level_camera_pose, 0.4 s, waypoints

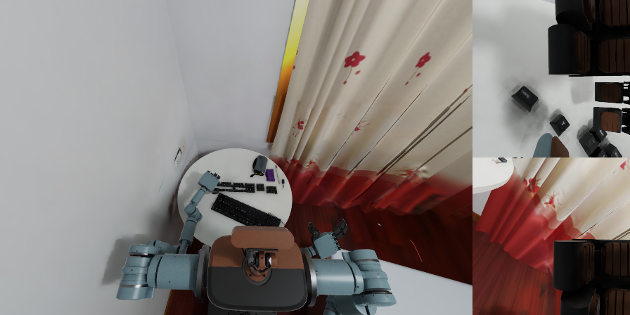R 488 1034 367, 1 62 78, -100 2 -1, 144, tips -79 -43 124, -125 -203 92, -100 -217 87, -14 -82 62, 6 -92 53. L -149 1131 687, -29 94 15, 11 -13 99, 42, tips -73 76 106, -77 127 113, -55 141 112, -12 82 61, 8 92 54. Camera 1176, 1 77 64, 100 -1 0
R622759342501562578400502499144t500500500i500500500m500500500r500500500l500500500 L463783422471594515511487599042t500500500i500500500m500500500r500500500l500500500

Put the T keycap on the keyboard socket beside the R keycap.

Ri500499499m500500499 L463784421471595515510488599045t500501499
